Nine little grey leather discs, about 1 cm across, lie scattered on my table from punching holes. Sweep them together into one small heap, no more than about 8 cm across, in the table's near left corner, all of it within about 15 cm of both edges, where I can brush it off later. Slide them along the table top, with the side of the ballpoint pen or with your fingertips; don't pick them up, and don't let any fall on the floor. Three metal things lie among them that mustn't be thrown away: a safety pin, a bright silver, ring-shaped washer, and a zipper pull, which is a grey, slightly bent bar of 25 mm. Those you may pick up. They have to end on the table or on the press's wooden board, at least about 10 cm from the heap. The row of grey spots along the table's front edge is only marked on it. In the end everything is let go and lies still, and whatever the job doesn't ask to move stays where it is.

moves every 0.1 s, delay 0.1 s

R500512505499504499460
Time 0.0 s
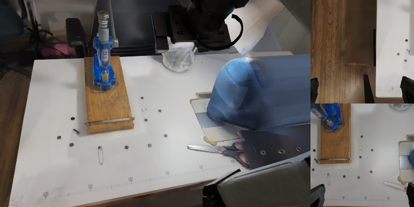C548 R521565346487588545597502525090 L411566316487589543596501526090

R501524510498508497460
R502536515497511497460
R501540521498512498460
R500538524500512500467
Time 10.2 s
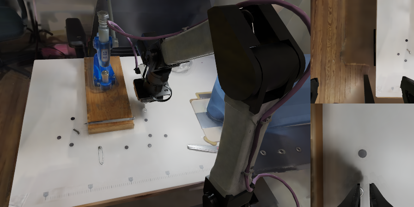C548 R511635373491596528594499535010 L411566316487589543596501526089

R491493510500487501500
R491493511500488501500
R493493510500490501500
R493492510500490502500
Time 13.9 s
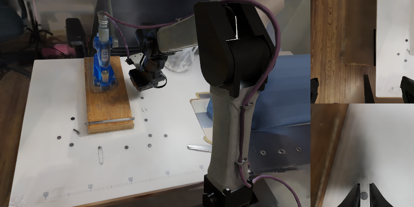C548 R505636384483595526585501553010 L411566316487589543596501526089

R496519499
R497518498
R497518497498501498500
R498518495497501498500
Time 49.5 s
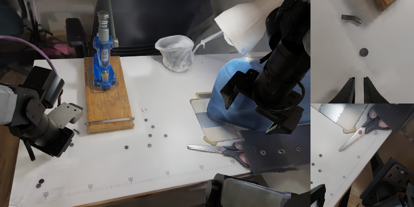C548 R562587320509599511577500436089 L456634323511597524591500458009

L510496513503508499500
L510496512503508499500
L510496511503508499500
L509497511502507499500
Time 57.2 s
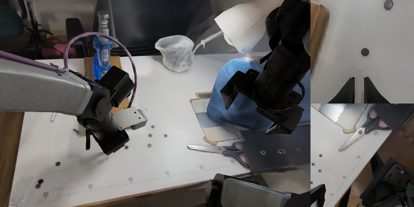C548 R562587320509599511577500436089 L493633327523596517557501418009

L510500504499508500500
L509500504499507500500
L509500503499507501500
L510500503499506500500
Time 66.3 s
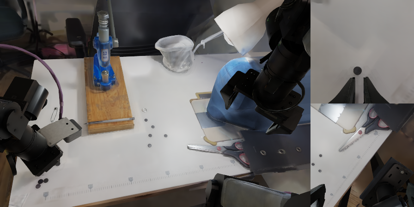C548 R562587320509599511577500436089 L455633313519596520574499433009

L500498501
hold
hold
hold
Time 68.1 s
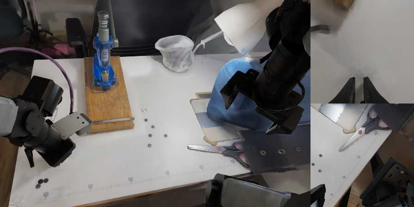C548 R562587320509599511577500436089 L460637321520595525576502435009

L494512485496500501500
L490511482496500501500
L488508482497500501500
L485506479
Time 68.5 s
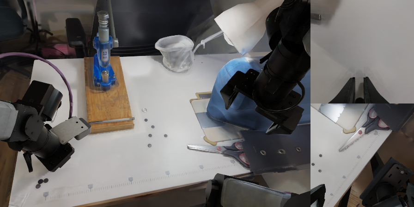C548 R562587320509599511577500436089 L459639318519595524576501435009

L483506474
L482507472497502501500
L483508471496502501500
L483508470496503500500
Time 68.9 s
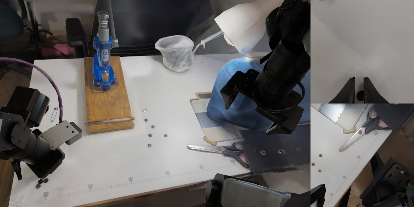C548 R562587320509599511577500436089 L453639314519595526577502436009

L483509468495503500500
L486509469495503500500
L489509471494504500500
L494509475494504500500
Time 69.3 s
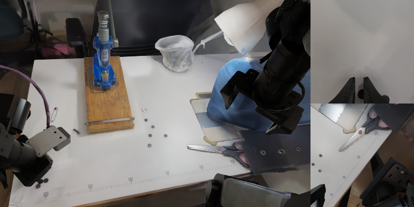C548 R562587320509599511577500436089 L448639310518594528577504436009

L497509478494503500500
L500503480494503500500
L500497481493502500500
L504490487494502500505
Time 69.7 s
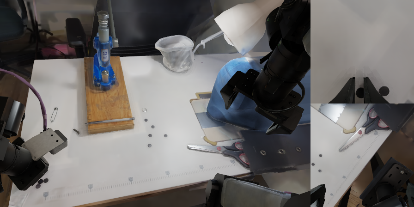C548 R562587320509599511577500436089 L448639307518595526576503435008

L508482496495501500505
L520481507497504500500
L531484511498507499500
L531491508497507499500
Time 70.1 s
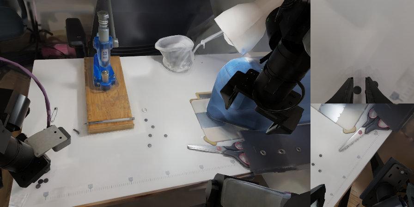C548 R562587320509599511577500436089 L453633310520595524572503431013

L532497506496505500500
L533499509496504501500
L538498513497505501500
L529498513498503500500
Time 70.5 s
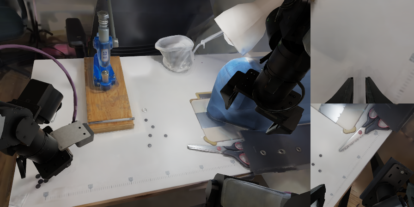C548 R562587320509599511577500436089 L466632312522596519564501424013

L529498514499502500500
L531499514499503500500
L538499517500505500500
L531499515500504500500
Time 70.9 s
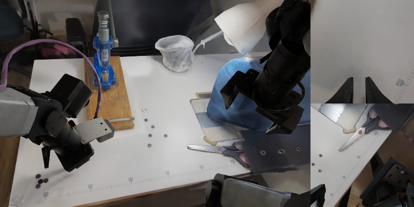C548 R562587320509599511577500436089 L477632317523596517559500420013

L530499516500504500495
L532500516500504501495
L538501517499506501500
L531502512499505501500
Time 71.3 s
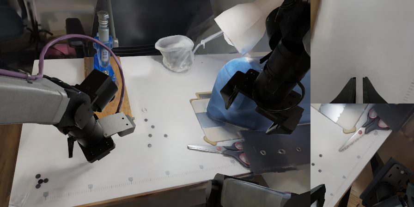C548 R562587320509599511577500436089 L488631322525595517554501416007

L529503511498505501500
L530503511498505501500
L535504513498506502500
L530504510498506501500
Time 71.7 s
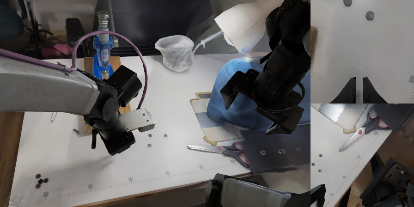C548 R562587320509599511577500436089 L502631328527595516547501412007

L524505507498505502500
L517506505497504502500
L516507504497504502500
L514507503497504502500
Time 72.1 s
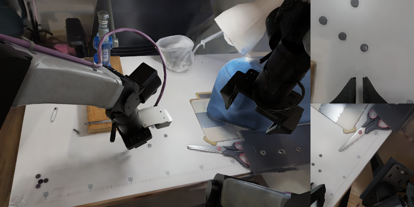C548 R562587320509599511577500436089 L508631331527595515544501410007

L511507501497504502500
L509507501497503502500
L508507500498503502500
L507507500498504502500
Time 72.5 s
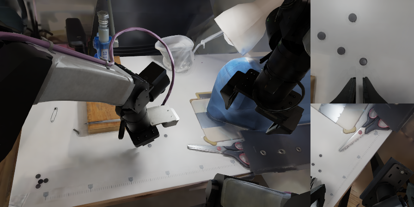C548 R562587320509599511577500436089 L512631332527595514542501409007

L507507500498504502500
L507507501498504502500
L505506500498503502500
L502506498498503502500
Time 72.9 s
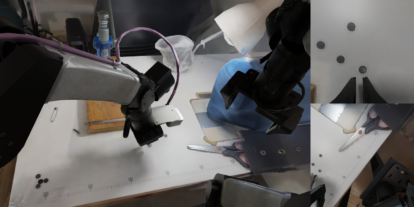C548 R562587320509599511577500436089 L515632333527595513540501408007

L500506497498502502500
L499506497498502502500
L499506497498502502500
L499506498498502502500
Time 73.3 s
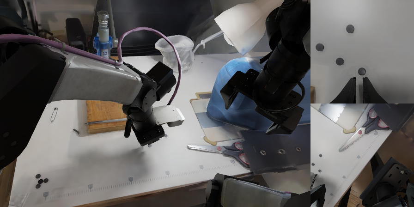C548 R562587320509599511577500436089 L515632333527595513540501408007

L499506498
L499504498
L500502499
hold
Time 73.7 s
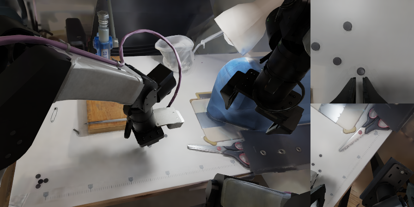C548 R562587320509599511577500436089 L514633332526596511539500408007

hold
hold
L510504503
L520507506
L521513507
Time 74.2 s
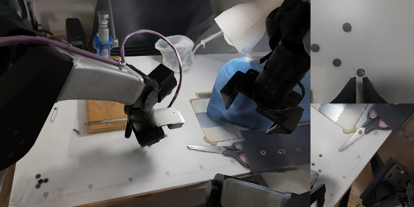C548 R562587320509599511577500436089 L517634333526596511537501407007

L515516505
L505515503
L502511504
L502506505501497498500
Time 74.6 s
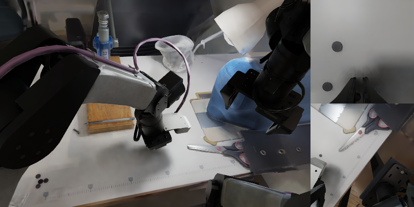C548 R562587320509599511577500436089 L521639334525596509536500407007

L502506505501498498500
L500506503
L499505502
L499506501
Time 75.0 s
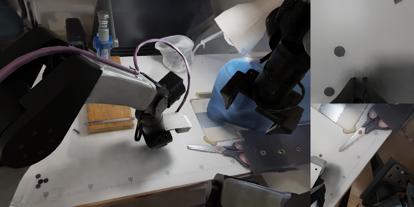C548 R562587320509599511577500436089 L521639334526596510536500407007

L498506501
L496506500
L493506499
L488506495
L483507491
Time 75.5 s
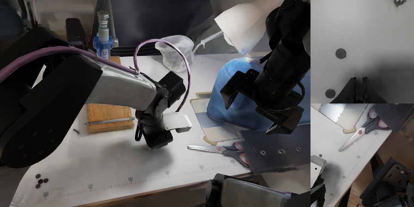C548 R562587320509599511577500436089 L522639335527596511536501407007

L476507488
L470508486498498502500
L464509483497498504500
L461510481496499505500
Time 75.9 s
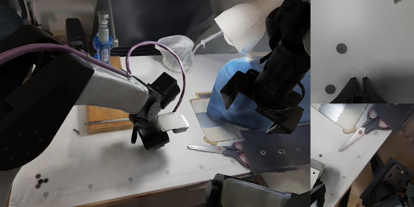C548 R562587320509599511577500436089 L519639334532594514537502407007

L460510481496499506500
L460511480496499506500
L458511479496499506500
L458511478495499507500
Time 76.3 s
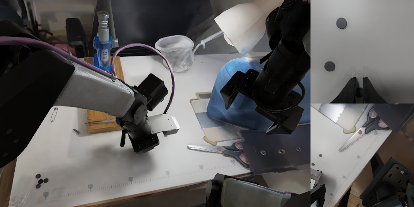C548 R562587320509599511577500436089 L513639331533593514537501407007

L457511478495500507500
L457511478495500507500
L457511477495499508500
L457511476495499508500
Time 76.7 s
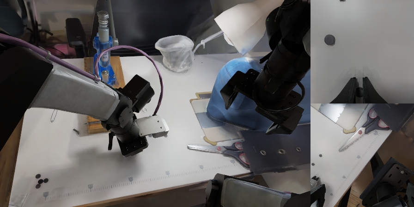C548 R562587320509599511577500436089 L505639329534593515536501407007

L457511476495499508500
L456511475495499508500
L456510475494499507500
L457510475494499507500
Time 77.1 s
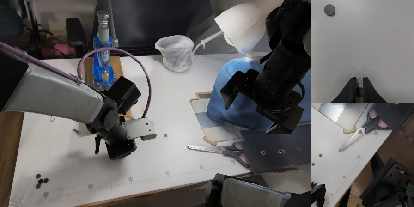C548 R562587320509599511577500436089 L498639326533593515537502407007

L458510475494499507500
L459510474495500507500
L459510474495500507500
L459510474495500507500
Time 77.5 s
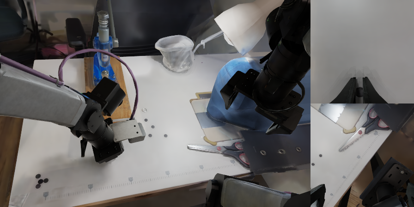C548 R562587320509599511577500436089 L490639323533593515537502407007

L460510474494499507500
L460510473494499507500
L460510472494500507500
L460510471494500507500
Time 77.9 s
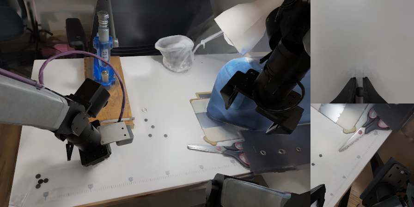C548 R562587320509599511577500436089 L483639322533593516537502407007

L460510471494500507500
L461509471494500507500
L461510470493500507500
L462510470493500506500
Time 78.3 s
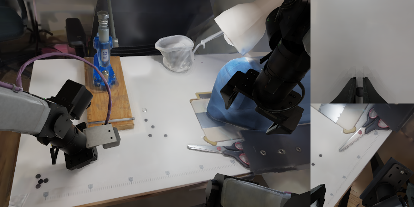C548 R562587320509599511577500436089 L475639319533593516537503407007

L463510469493500506500
L463509468493500506500
L464509467493500506500
L464509467492501506500
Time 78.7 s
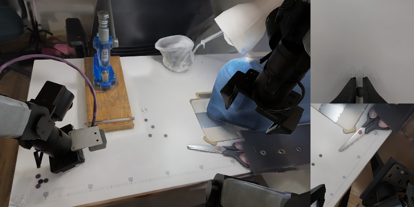C548 R562587320509599511577500436089 L467639317532593517538504408007

L466509467492501506500
L467509468492501505500
L468509467493501505500
L468509466493501505500
